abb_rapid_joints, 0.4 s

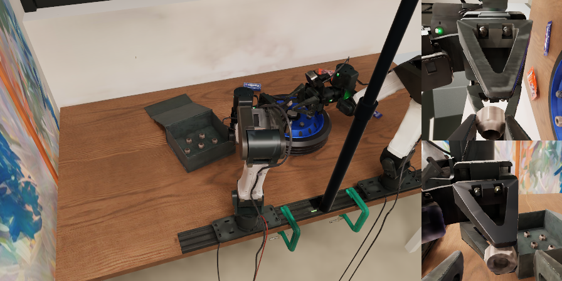R joints 20 90 33 59 -73 3, 260 9 230, -2 100 -1, 100 2 -4, 52. L joints -15 77 25 51 65 90, 260 29 234, 20 -98 -1, -3 1 -100, 20. Camera -487 511 912, 68 -21 -70, -29 -96 0
T_ROB_R: MoveAbsJ [20.2,89.7,33.1,58.9,-72.6,3.4], vmax, fine, tool0;
T_ROB_R: g_MoveTo 51.9;
T_ROB_L: MoveAbsJ [-15.2,77.3,25.2,51.2,64.6,90.0], vmax, fine, tool0;
T_ROB_L: g_MoveTo 19.8;

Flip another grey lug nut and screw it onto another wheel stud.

T_ROB_R: MoveAbsJ [20.2,89.7,33.5,58.8,-72.3,3.4], vmax, fine, tool0;
T_ROB_L: g_MoveTo 13.4;
